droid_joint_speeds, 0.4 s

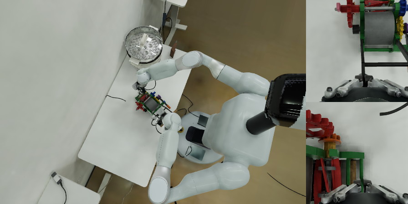R joints 19 76 -93 43 64 -32 -39, 638 -99 23, 10 22 -97, 90 -43 0, 7. L joints -28 -53 79 -117 -143 24 -64, 404 57 163, 26 -9 -96, -41 -91 -2, 6. Camera 390 213 1336, 9 -21 -97, -93 -37 0

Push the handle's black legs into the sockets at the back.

[0.00, 0.00, 0.00, 0.00, 0.00, 0.00, 0.00, 1.00, -0.04, -0.02, 0.05, 0.00, -0.01, -0.03, 0.03, 1.00]
